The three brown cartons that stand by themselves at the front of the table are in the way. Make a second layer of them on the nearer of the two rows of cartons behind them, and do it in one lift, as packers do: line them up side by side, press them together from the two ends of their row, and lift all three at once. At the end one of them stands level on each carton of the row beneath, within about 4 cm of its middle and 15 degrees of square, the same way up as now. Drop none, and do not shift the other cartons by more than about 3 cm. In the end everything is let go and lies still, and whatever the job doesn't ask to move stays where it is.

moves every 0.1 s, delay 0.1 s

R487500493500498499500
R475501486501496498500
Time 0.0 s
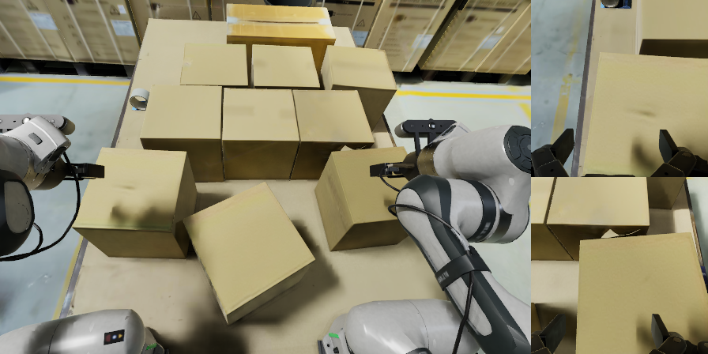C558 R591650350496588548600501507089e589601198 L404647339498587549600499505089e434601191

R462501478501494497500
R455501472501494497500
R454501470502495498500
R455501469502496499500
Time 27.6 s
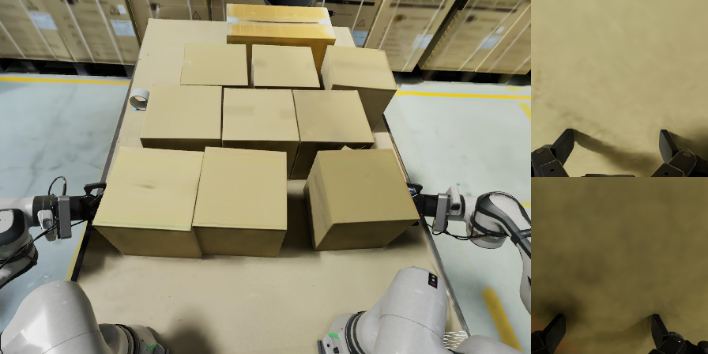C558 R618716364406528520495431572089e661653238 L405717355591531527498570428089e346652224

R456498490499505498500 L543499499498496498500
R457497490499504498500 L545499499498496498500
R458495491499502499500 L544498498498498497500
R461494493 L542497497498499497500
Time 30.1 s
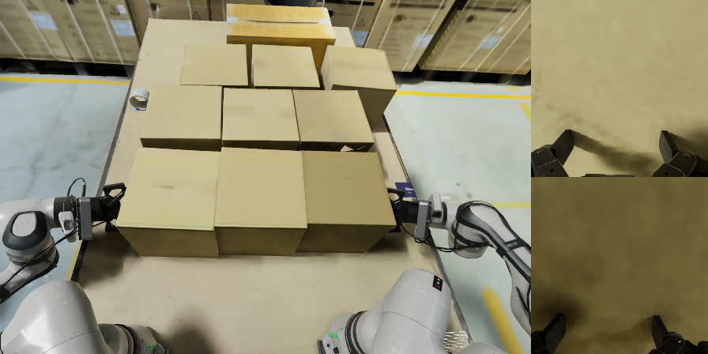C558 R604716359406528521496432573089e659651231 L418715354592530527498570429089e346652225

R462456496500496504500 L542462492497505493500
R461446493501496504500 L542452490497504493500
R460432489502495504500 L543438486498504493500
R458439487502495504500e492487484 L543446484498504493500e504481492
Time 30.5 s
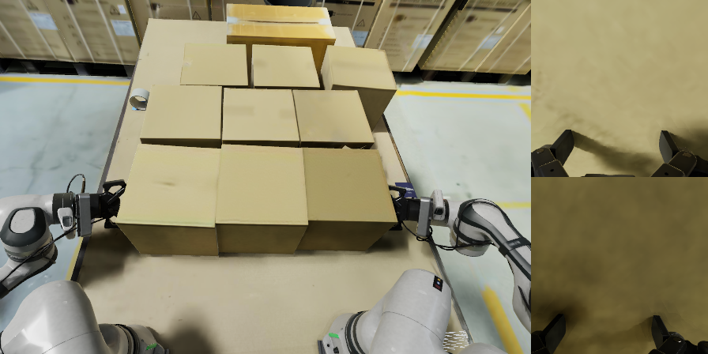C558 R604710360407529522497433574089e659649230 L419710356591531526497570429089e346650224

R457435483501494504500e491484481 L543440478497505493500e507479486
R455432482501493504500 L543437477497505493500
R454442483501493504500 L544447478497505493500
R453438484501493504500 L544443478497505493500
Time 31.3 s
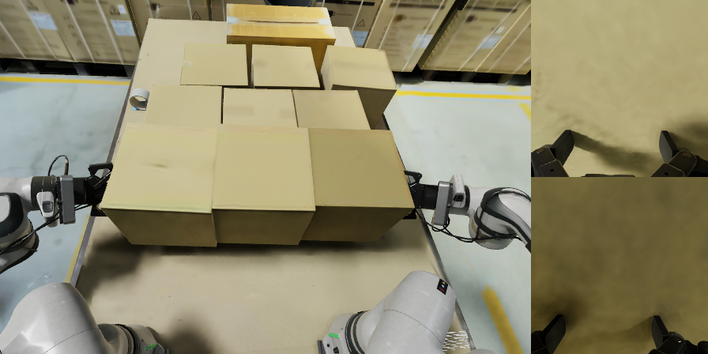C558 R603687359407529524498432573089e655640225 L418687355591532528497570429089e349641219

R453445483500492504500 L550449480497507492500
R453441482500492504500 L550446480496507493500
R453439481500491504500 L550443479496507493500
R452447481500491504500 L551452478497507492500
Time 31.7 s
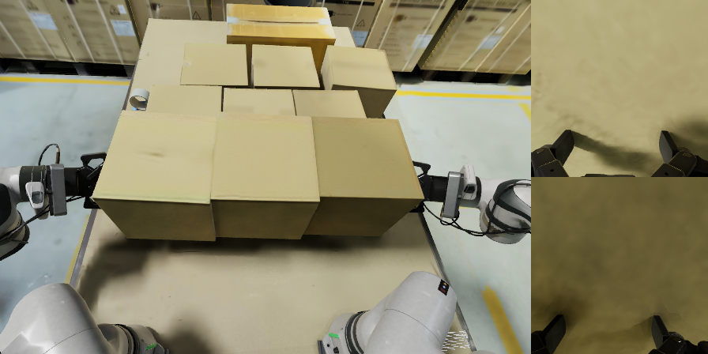C558 R603675360407529524498432573089e654636224 L418675356590532528497570429089e351638217

R453442481500491504500 L551447478497508492500
R453438481500491503500 L551444478497508492500
R454447481500490503500 L551452478496508492500e501497500
R454442480500490503500 L551446478496509492500e500497501
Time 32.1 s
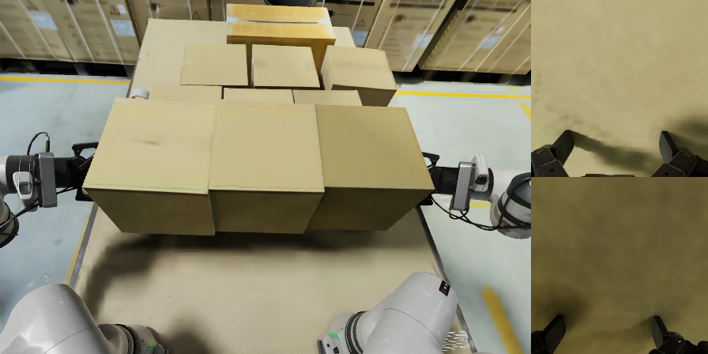C558 R603664360407529525498432573089e653634223 L418664356590532529497571429089e352635216

R454439480500490503500 L550443478496509492500
R454449479500490504500 L550454479496509492500
R455444479500490503500 L549450479496509492500
R456444479500490503500e499497500 L549450479496509492500
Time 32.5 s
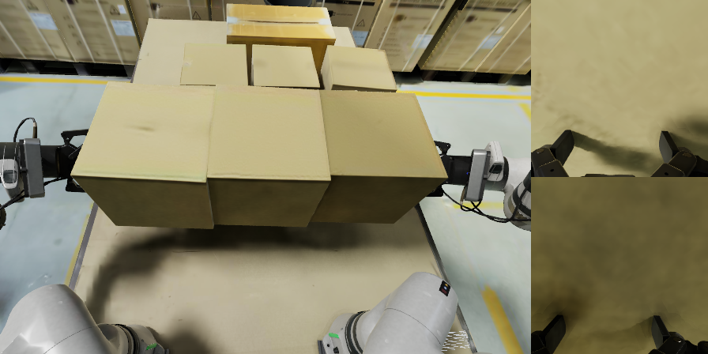C558 R603653361407529524498431573089e652632223 L418653356590532529498571429089e353633215

R456440479500490503500e500496502 L549446479496509492500
R457451479499490503500 L549456479496509493500e497498507
R457465480499490502500 L549469479496509493500e496500507
R457477480499490502500 L549481480495509493500
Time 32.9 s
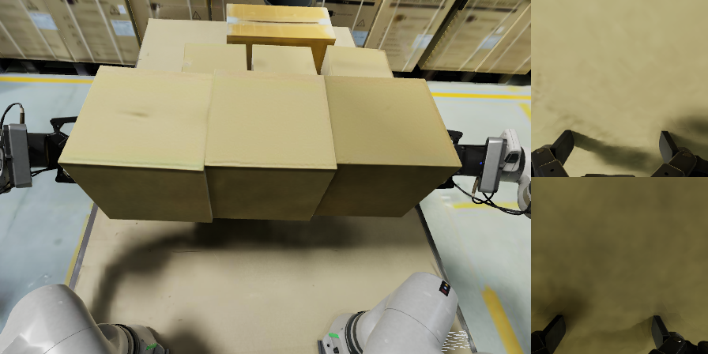C558 R604642360407528524498431572089e652630223 L418642355590532529498571430089e354631215

R457483480499490502500 L549488480495509493500
R457483480499490503500 L549489481496509493500
R457483481499491503500 L549489481496509493500
R457483481499491503500 L548489481496509493500
R456483481499491503500 L548489481496509493500
R456483481499491503500 L548489481496509493500
R456483481499491503500 L548489481496509493500
R456483481499491503500 L548489481496509493500
R456483481499491503500 L548489481496509493500
R456483488499491503500 L548489489496508492500
R456483496499492504500 L548489496496508492500
R456482509499492504500 L547489509496508492500
R455482521499492504500 L547488521496508492500
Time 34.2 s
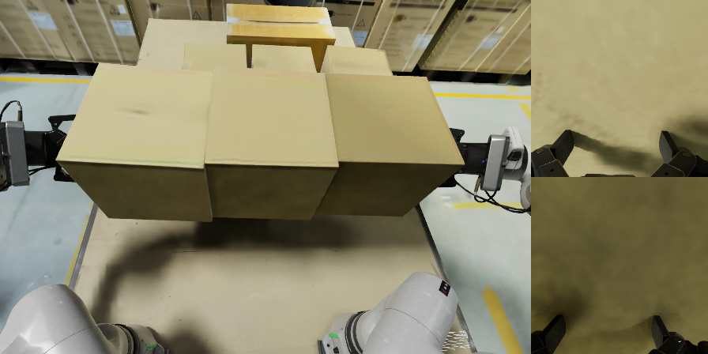C558 R604642361407528524498431573089e652629226 L418642356590532529498571429089e353631217

R455482532499492504500 L548488533496508492500
R456481539500492504500 L548488540496507493500
R457481533500491504500 L549488535497507493500
R457480533500491504500 L548489535497507494500
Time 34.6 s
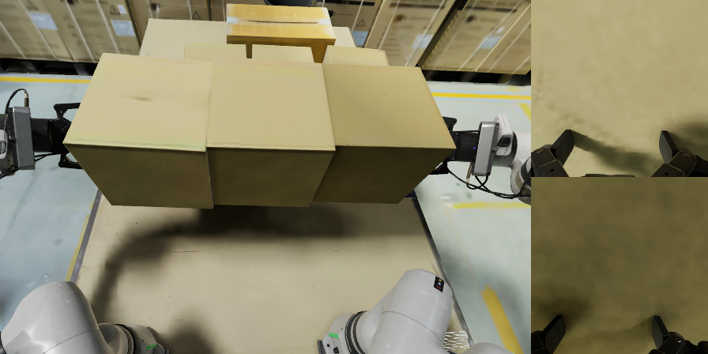C558 R603643374407528524498432573089e656628236 L418642368591531528498570429089e349629228

R457480533500491504500 L548489534497506494500
R457480535500491503500 L547489536497506494500
R458480523500491503500 L547489526498506494500
R458480525501491503500e508508544 L547489527498506494500
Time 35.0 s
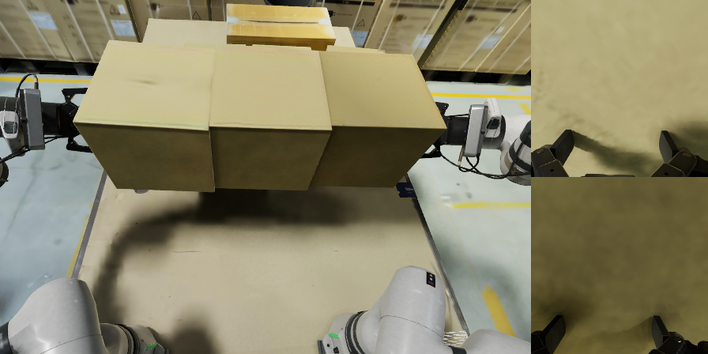C558 R603643387407528523497432573089e659627249 L418642379591531528498570428089e347627240

R459480527501492503500e506509546 L546488530498506494500
R459481533501492503500 L546488535498506494500
R459482524500492503500 L547488527498506494500
R460482528500492503500 L547488530498505494500
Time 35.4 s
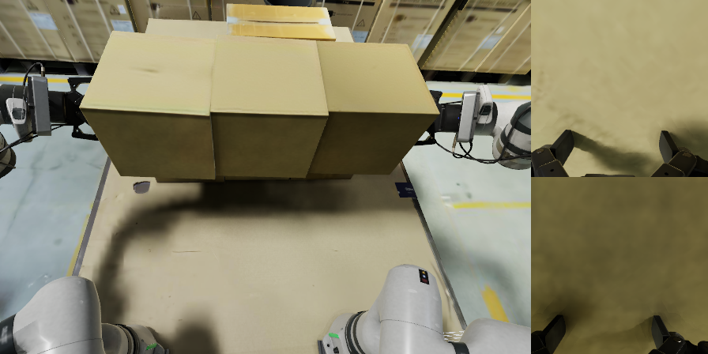C558 R602643397407528522497432573089e660627261 L417642389591530528499570428089e346627249

R460482531500492503500 L547487532498505495500
R460482536500492503500 L546487537498505495500
R460482525500492503500 L546487528498505495500e505500546
R460482527499491503500 L546487531498505495500e507501548
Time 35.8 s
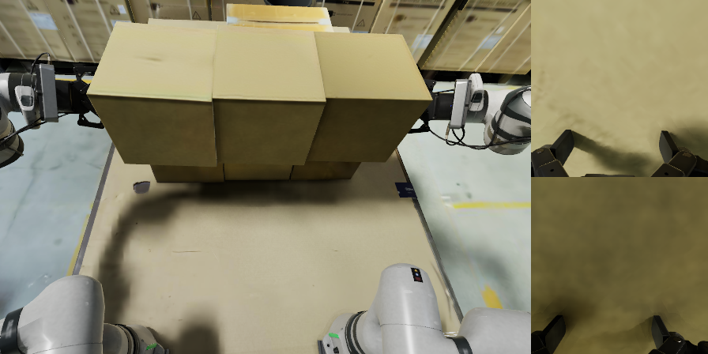C558 R602643409407528522497431573089e659628272 L417642399591530528500570428089e346627259

R461481529499491503500 L546487533498505495500
R461481534499491503500 L546487538498505495500
R460482525499491503500 L547486529498505495500
R460483527499491503500e487513548 L546486531498506495500
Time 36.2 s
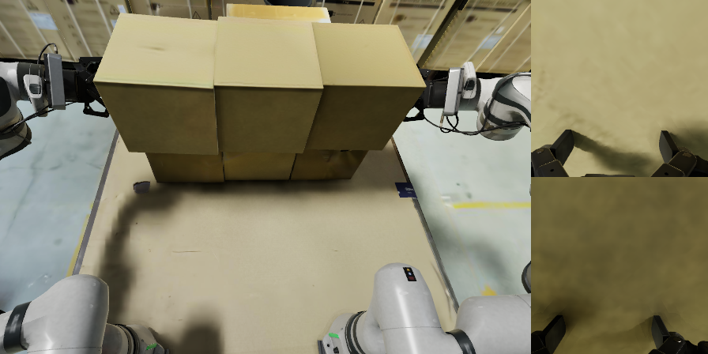C558 R602643420407528522496431572089e657629284 L417642410591529529500570429089e348628269

R460483529499491504500e484515550 L546485533497506495500
R460483529498491504500 L545484533497506495500
R459492529498491505500 L546491534498506495500
R459500525499491505500 L546497530498507496500
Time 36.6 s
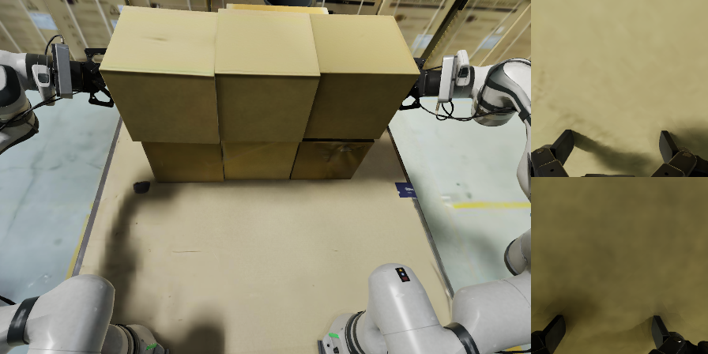C558 R601642431407530522495431572089e653630295 L416643420591530530501570428089e350629279

R460502516499491505500 L547497521498507495500
R461506506499491506500 L548500510498507495500
R462506498499491506500 L548499502499507494500
R462505493500491506500 L548498496499508494500e503514516
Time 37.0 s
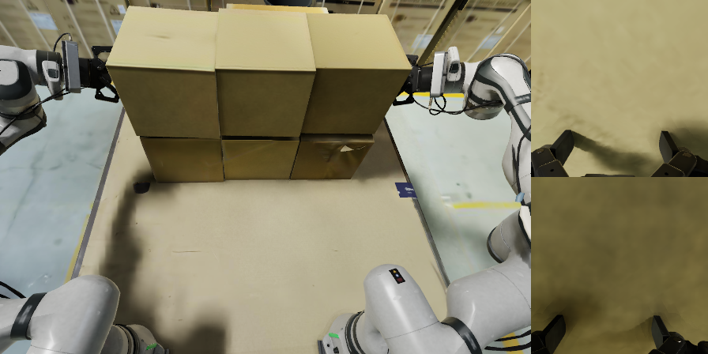C558 R601647437407530521495432573089e650633302 L416649427590531530501568427089e352630286

R461503491500491506500 L548497494500508494500
R461500491501492505500 L548495494500507493500
R460496491501492505500 L548491494500507493500
R460495491501492505500 L548490494500507494500
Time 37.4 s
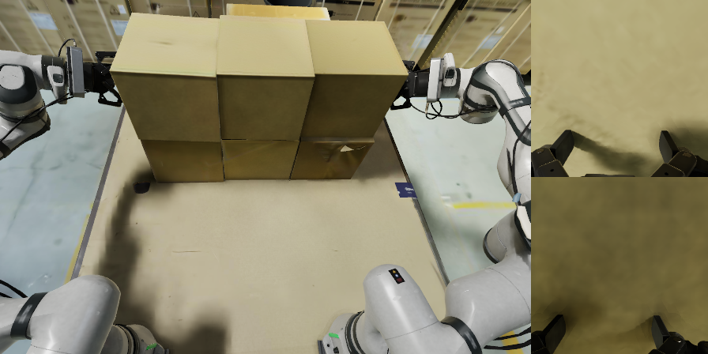C558 R601651437407529521495432574089e650635303 L416653427590531529500568427089e352632286

R459497491501493504500 L548492494500506495500
R459499491501493504500 L548494494501506495500
R459501491501494504500 L548496494501505495500
R459500491501494504500 L548496494501505495500
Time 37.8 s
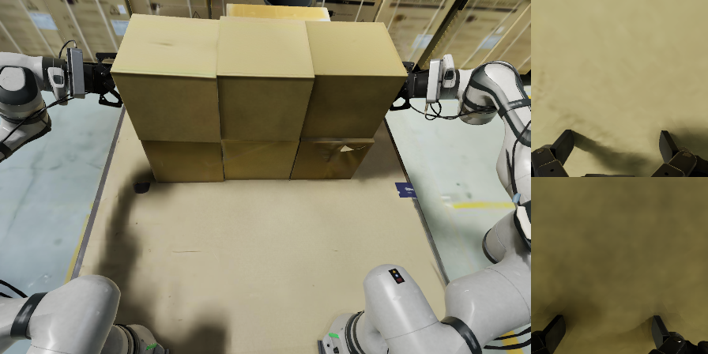C558 R601652438407529521495432574089e650635303 L416653427591531529501568427089e352633286

R459500491501494504500 L548496494501505495500
R459499490501493503500 L548496494501505495500
R459499490501493503500 L548496494501505495500
R459498490501493503500 L548496494501505495500
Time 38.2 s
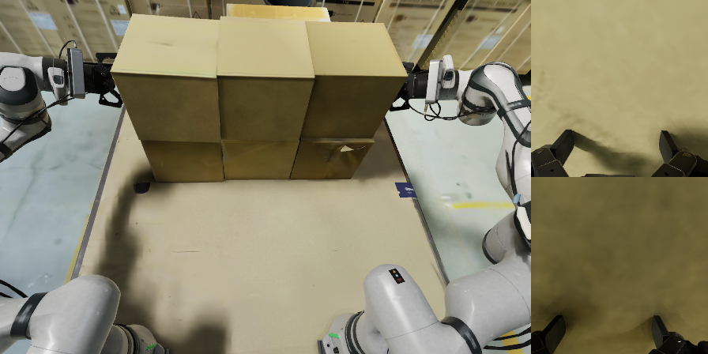C558 R601652438407529521496432574089e650636303 L416653427591531529501568427089e352633286

R459498490501493503500 L548496494501505495500
R459498490501493503500 L548496494501505495500
R459498490501493503500 L548496494501505495500
R459498490501493503500 L548496494501505495500
R459498490501493503500 L548496494501505495500
R459498490501493503500 L548496494501505495500
R459498490501493503500 L548496494501505495500
R459498490501493503500 L548496494501505495500
R472502493501495502500 L534500496500503497500
R486505496501497500500 L521503497500501499500
R500507499501499499500 L506505498500499499500
R515507501501500499500 L491506499500497499500
R514505501 L491506499500497499500
R526500499 L479501495501497499500
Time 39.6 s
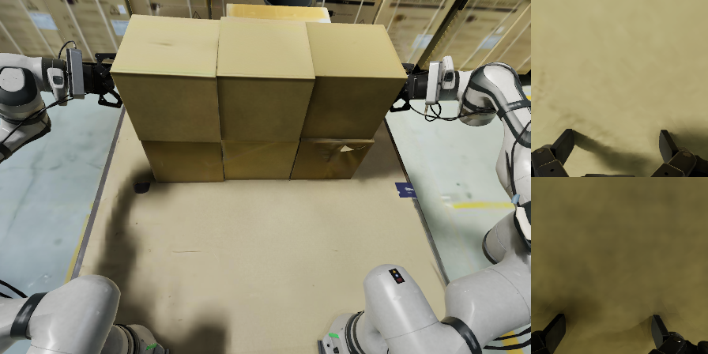C558 R603653437407530521494432573089e650636303 L415654427590531530501568427089e351633286

R536498497 L470497492
R540497497 L466495490
R546486486 L462482477
R548476475 L461469467
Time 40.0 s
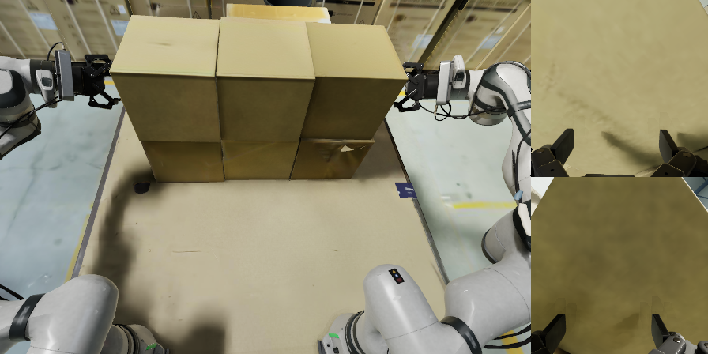C558 R611651436407530520493431572089e650635302 L406653424590531532503568427089e350633282

R537480478 L473472472
R527487484 L484482480
R515497492497503500500 L497494490
R507502497497502501500 L506500496
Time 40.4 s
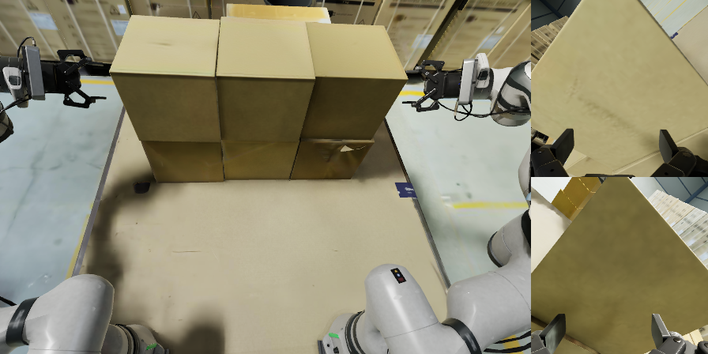C558 R620645430407530521493430571089e652634300 L397645418590530533503570429089e348632276

R504504499497502501500 L508501498
R504504499497502501500 L506500499
R505504499497502501500 L504500500
R505504499497502501500 L503499500
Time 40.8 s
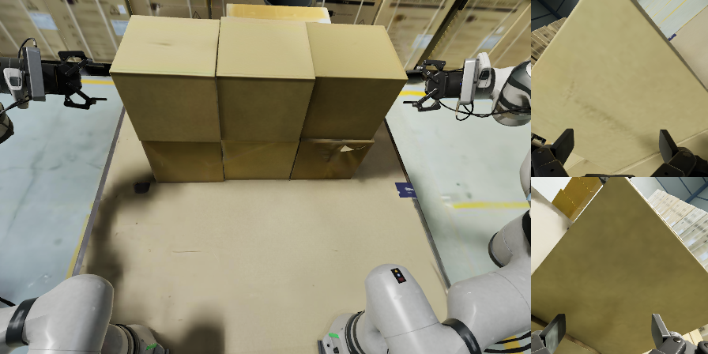C558 R619645430407530521493430571089e652634300 L399646417590530532502570428089e348632275

R505504499497502501500 L502499501
R505504499497502501500 Le499501499
R505504499497502501500
R505504499497502501500
